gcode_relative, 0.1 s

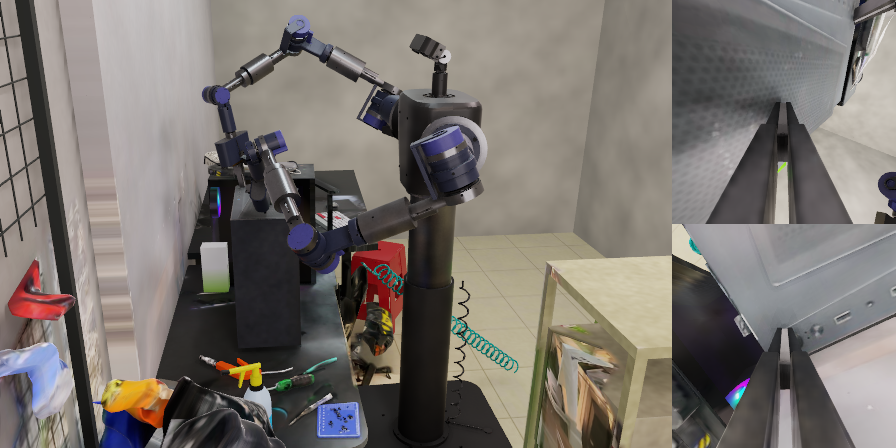R 531 -358 472, -17 0 -98, 49 86 -8, 0. L 442 -139 473, -13 -71 -70, -13 -68 72, 0. Camera 431 1775 1091, -10 -93 -34, -99 11 0

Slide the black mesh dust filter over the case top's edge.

T2 G91 G1 X-0.1 Y6.2 Z-0.3
